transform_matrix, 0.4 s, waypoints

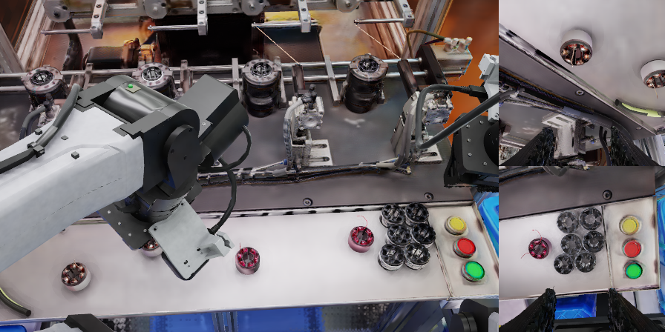R 176 -218 181, 24 7 -97, -17 -98 -11, 37. L 185 174 126, 31 31 -90, -71 70 -1, 39. Camera -117 56 622, 60 -3 -80, -6 -100 0
right matrix: 0.955 -0.168 0.243 0.176 -0.189 -0.979 0.069 -0.218 0.226 -0.112 -0.968 0.181; gripper: 0.037
left matrix: -0.627 -0.713 0.314 0.185 -0.642 0.701 0.309 0.174 -0.440 -0.008 -0.898 0.126; gripper: 0.039

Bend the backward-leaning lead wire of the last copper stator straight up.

right matrix: 0.955 -0.167 0.244 0.176 -0.189 -0.979 0.070 -0.217 0.228 -0.113 -0.967 0.181
left matrix: -0.631 -0.711 0.311 0.184 -0.645 0.703 0.299 0.174 -0.431 -0.012 -0.902 0.131; gripper: 0.040
